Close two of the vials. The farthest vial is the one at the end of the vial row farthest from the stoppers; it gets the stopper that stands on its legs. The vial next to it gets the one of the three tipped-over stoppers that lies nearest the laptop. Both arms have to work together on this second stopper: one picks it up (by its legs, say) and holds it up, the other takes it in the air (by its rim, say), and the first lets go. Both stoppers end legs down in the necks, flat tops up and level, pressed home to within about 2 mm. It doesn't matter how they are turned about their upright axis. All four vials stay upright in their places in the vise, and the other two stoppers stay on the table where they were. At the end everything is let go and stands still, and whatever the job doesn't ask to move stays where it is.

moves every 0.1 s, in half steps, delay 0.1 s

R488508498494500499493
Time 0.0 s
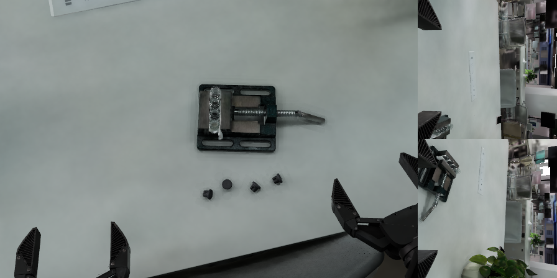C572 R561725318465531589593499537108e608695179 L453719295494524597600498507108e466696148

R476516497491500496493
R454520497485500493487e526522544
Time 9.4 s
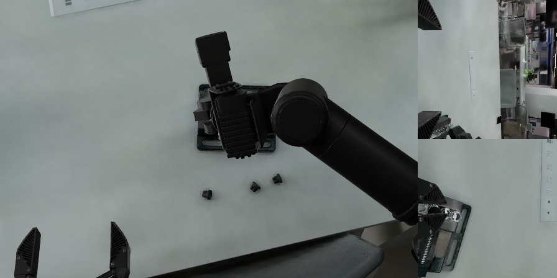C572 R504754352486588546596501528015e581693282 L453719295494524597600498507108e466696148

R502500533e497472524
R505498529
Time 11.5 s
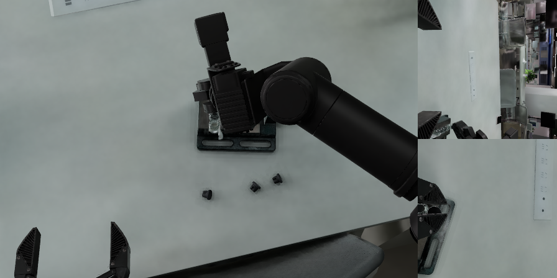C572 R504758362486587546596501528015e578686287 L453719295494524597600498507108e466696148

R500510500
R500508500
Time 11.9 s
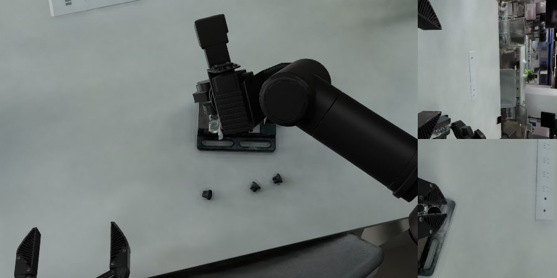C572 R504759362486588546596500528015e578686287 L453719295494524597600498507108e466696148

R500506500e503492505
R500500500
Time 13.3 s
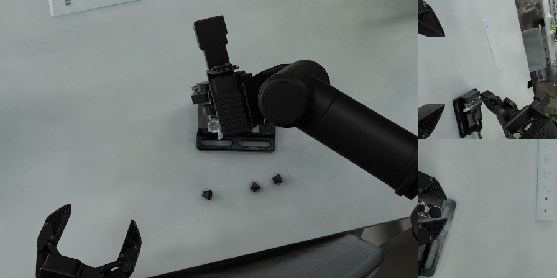C572 R504759361486588546596500528029e579685288 L463728299522547586595509471093e440698161

R513452496503492505500e545484511 L529520518483530513493
R529456489504482509500e574486506 L529520520484532511491
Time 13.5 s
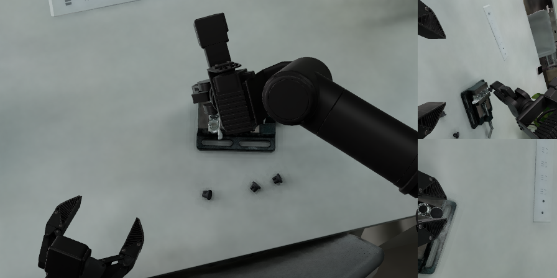C572 R504755361484587546595502530029e581685288 L465730299527552581592510463089e434699166

R540464483506472509500 L529520518482532511494
R551472477506470511500 L527520519481532513492
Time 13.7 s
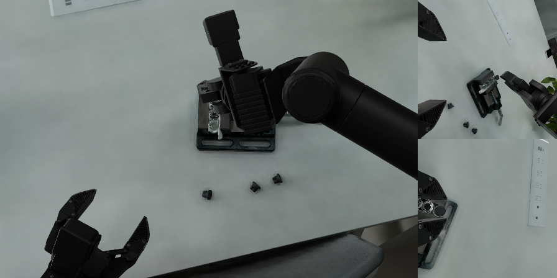C572 R506751359477586546592505538029e589683289 L468732301535559573587510451084e427698175

R552476473508468512500 L529518520483532513494
R556478474508468512500 L527520519483532513491
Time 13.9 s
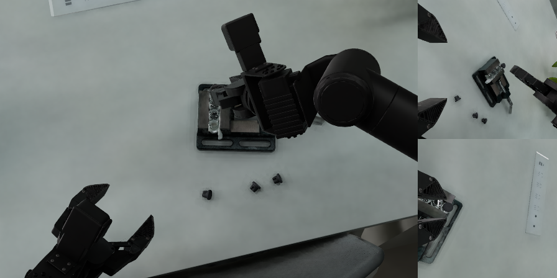C572 R511748357467583545587508549029e600682287 L471735302540565564580510441080e421697185

R554478472506466511500 L529520518481532513494
R556476472506468511500 L526520521483532513491
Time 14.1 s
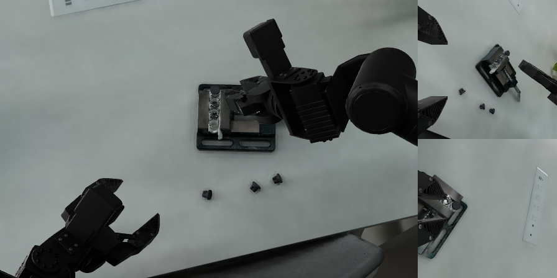C572 R517745353455580541577512563029e612678284 L476738303545573552570507429074e416694197

R556476472508468512500 L526520521483532513494
R554480472508468512505 L525522519483530515492
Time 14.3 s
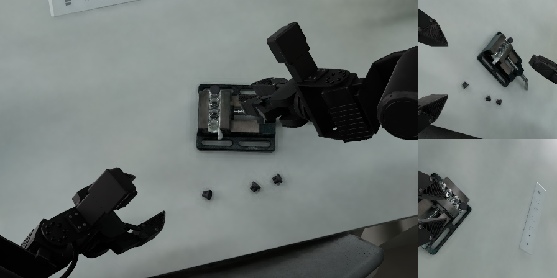C572 R520742351448577538571513570029e619675282 L478740305547576544563506422071e415692205

R555482470506468511505 L527522519483530515495
R555480470506468511500 L529524518487532516495
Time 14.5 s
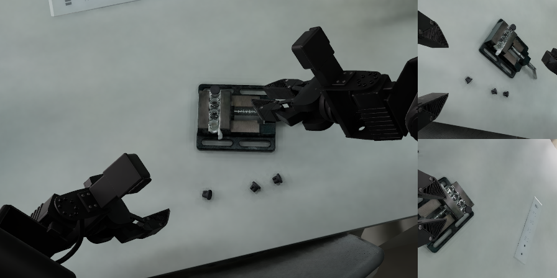C572 R526739347438572531558515580033e628671277 L481743306547583530551502414066e414689217

R555480470506468511500 L525528517491532517500
R555482470506468511500 L526530513494532519500
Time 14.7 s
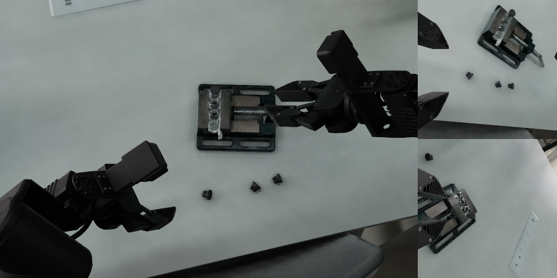C572 R530737345433569526549515586034e633668274 L483745307546585524543502410065e415687223

R555482470506468511500 L524534513496532522500
R556484472506468511500 L526534511498534522500
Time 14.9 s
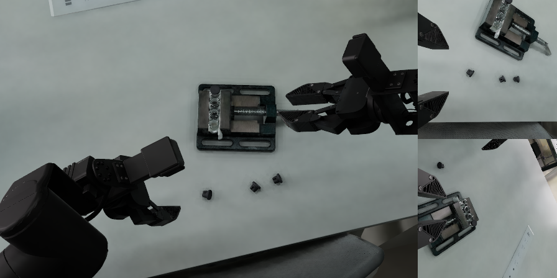C572 R536734340425564517534515593034e639664270 L487750309541590516529503404064e417684232

R556484474506470511500 L524536513498534522500
R554486474506472511500 L524536513498532522494
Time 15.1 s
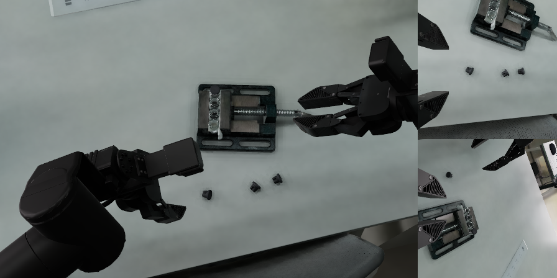C572 R541731337420560509521515597034e641661267 L489753310536593510517504402064e420683238

R550486475504472509500 L522534512498532522494
R531496488501484504500 L513520507497520514500
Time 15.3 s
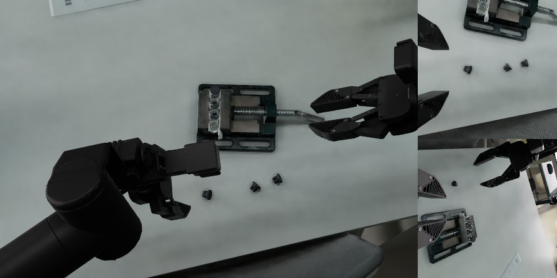C572 R544729335418557503513514598034e643661265 L491756311531595507508504400061e422682243

R519498497502494502500 L511520506497518514500
R514496490501492504500 L513524509499522516500
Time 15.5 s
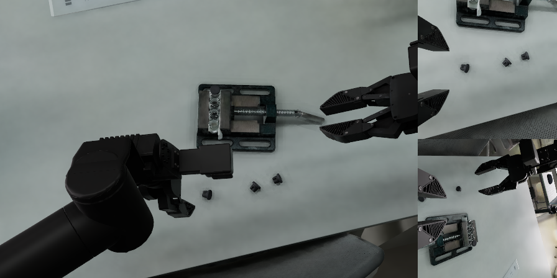C572 R547729334417556499508513599034e643660265 L492758312526596504501504400059e425681247

R514498492502494502500 L519520506500520512500
R509502498 L511518506500516510500
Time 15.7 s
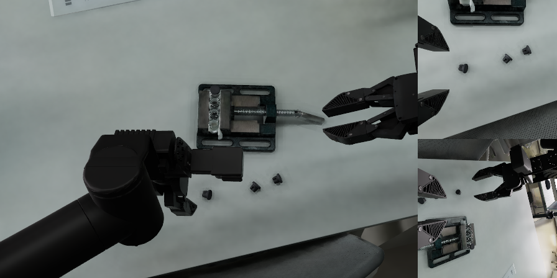C572 R548728333416554497505513599034e643660265 L494760312522598502493503400059e428680250

R504502499e501508496 L507516507498514510500
Re499510496 L507514505498512510500
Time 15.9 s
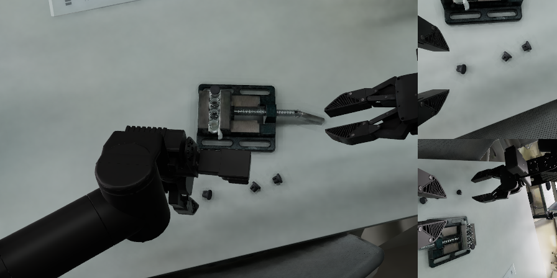C572 R549728333416555497504512599034e643660264 L496763313518598500486502401059e431679253

L507512505500510508500
L507510503499510506500
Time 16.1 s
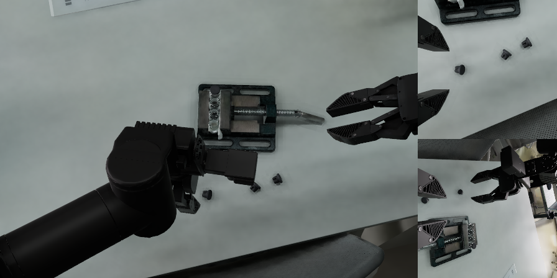C572 R549728333416554497505512599034e644661264 L496763314515599499483502401059e432679254

L506510503499510506500
L505510505500510508500
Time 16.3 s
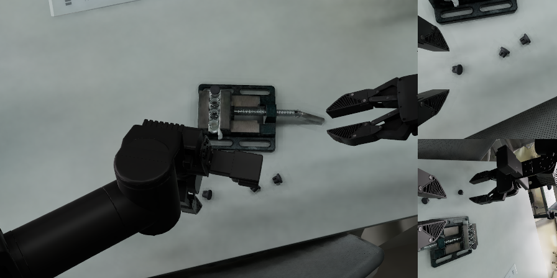C572 R549729333416555497505513599034e644661264 L497765314513599498479501402059e434679256

L506508501499508506500
L502504500
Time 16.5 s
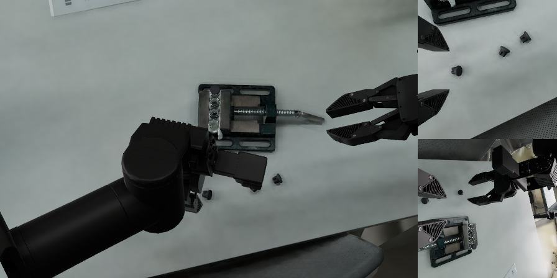C572 R549729333416554497505512599034e644661264 L498765314511599498476500403059e435678257

hold
hold
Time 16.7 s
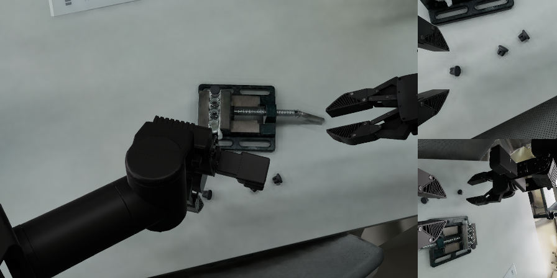C572 R549728333416554497504512599034e644661264 L498766314510599498475500403059e436678257

hold
L498506500500500500486
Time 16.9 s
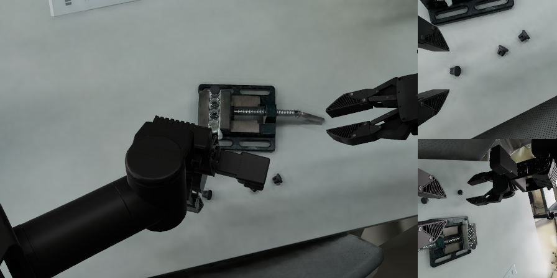C572 R549728333416554497504512599034e644661264 L498766314510599498475500403059e436678257

L500512500500500500486
L500514498500500500489
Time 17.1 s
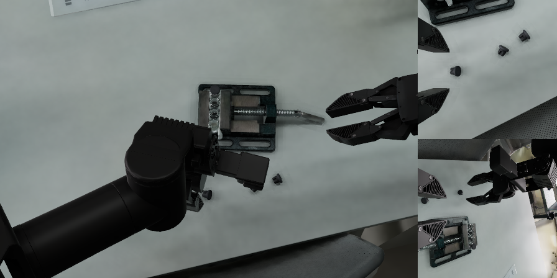C572 R549728333416554497504512599034e644661264 L498766314510599498475500403052e436678257

L501514496500500500485
L500514498500500500488
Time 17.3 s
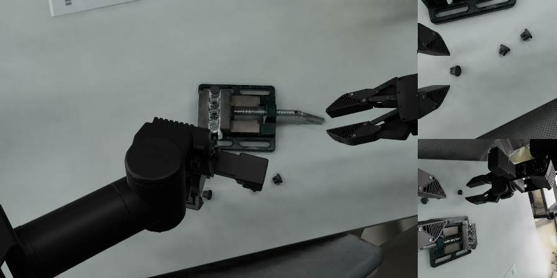C572 R549728333416554497504512599034e644661264 L497768314510599498475500403044e436679257

L502514498500500500491
L502514498
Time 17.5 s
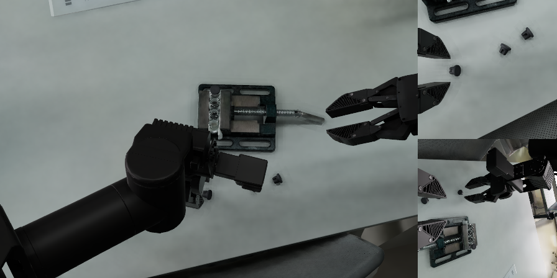C572 R549728333416554497504512599034e644661264 L497769314510599498476500403035e437680257

L502516498
L502514498
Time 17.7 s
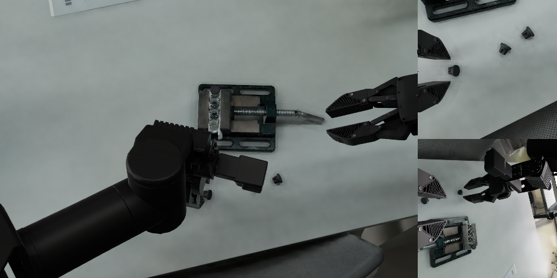C572 R549728333416554497504512599034e644661264 L497770314510599498475500403034e437680257

L502514498
L502514498
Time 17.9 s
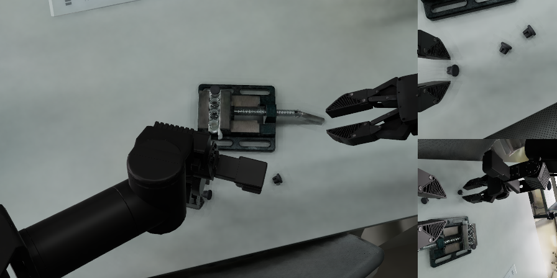C572 R549728333416554497504512599034e644661264 L497772314510599498475500403034e437681257

L500512498
L502512498
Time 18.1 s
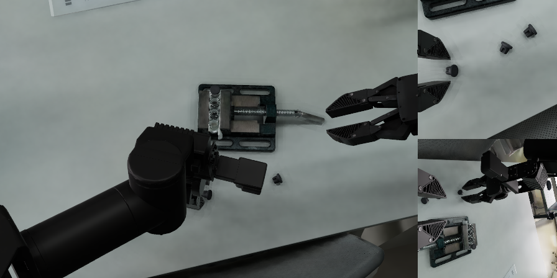C572 R549728333416554497504512599034e644661264 L497773314510599498475500403034e438681257

L502512500
L502512498
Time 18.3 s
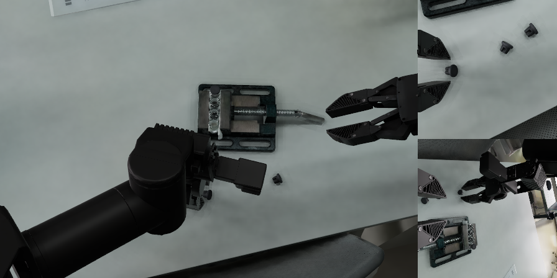C572 R549729333416554497504512599034e644661264 L497774314510599498475500403034e438682256

L502510498
L502506498
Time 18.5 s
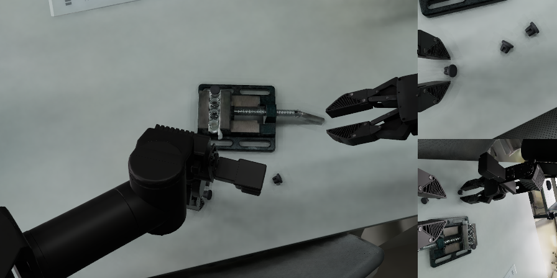C572 R549729333416554497504512599034e644661264 L497774314510599498475500403034e438682256

L500500500
hold
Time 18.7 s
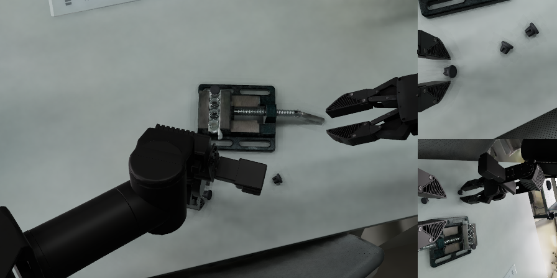C572 R549729333416554497504512599034e644661264 L497774314510599498475500403034e438682257

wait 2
L500500498
L500498498
L501498496
L501498496
L500498498500500500467
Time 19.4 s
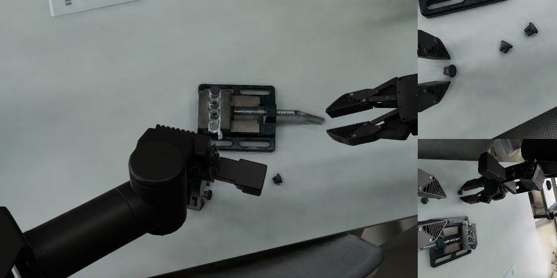C572 R549729333416554497504512599034e644661264 L498774314510599498475500403034e438682256

L500498500500500500467
L500498500500500500477
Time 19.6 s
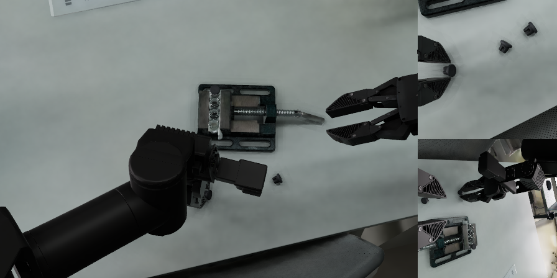C572 R549729333416554497504512599034e644661264 L498774314510599498475500403008e438682256

L500500498500500500493
L500500500500500500493
